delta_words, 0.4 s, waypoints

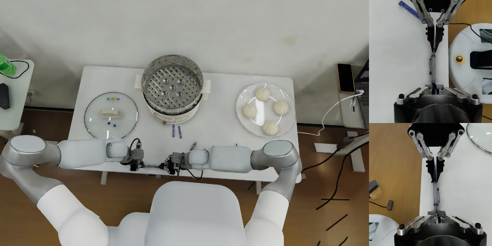R -106 1371 285, -64 77 4, 6 0 100, 5. L -187 1368 289, 26 96 -1, -6 1 -100, 8. Camera 1381, 1 93 35, 100 -1 0

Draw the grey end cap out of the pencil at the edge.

R right 18 down 1 near 1 tipaway 0 close 5 L right 0 tipaway 0 close 8
